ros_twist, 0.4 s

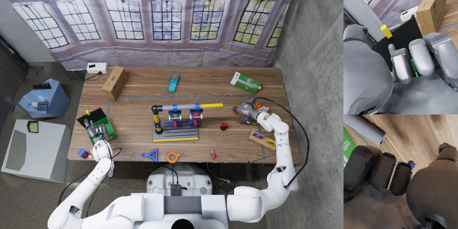R 576 -377 53, 7 1 -100, -98 -16 -7, 54, tips -59 -127 240, -57 -194 240, -21 -141 139, -5 -146 136, 10 -155 126. L 468 515 249, 90 39 20, 27 -13 -95, 49, tips -50 135 230, -51 195 230, -19 148 133, 3 148 132, 18 157 122. Camera -38 34 1387, 43 1 -90, -1 -100 -2

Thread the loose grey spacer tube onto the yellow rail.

right_twist: {linear: {x: 0.103, y: -0.045, z: 0.007}, angular: {x: -0.62, y: -0.19, z: 0.21}}
right_gripper: {position: 0.048}
right_thumb: {thumb_x: 0.005, thumb_y: -0.010, thumb_z: 0.000}
right_index: {index_x: 0.002, index_y: 0.004, index_z: 0.000}
right_middle: {middle_x: 0.000, middle_y: 0.000, middle_z: 0.000}
right_ring: {ring_x: 0.000, ring_y: 0.000, ring_z: 0.000}
right_little: {little_x: 0.000, little_y: 0.000, little_z: 0.000}
left_twist: {linear: {x: 0.000, y: 0.000, z: 0.000}, angular: {x: 0.00, y: 0.00, z: 0.00}}
left_gripper: {position: 0.049}
left_thumb: {thumb_x: 0.000, thumb_y: 0.000, thumb_z: 0.000}
left_index: {index_x: 0.000, index_y: 0.000, index_z: 0.000}
left_middle: {middle_x: 0.000, middle_y: 0.000, middle_z: 0.000}
left_ring: {ring_x: 0.000, ring_y: 0.000, ring_z: 0.000}
left_little: {little_x: 0.000, little_y: 0.000, little_z: 0.000}
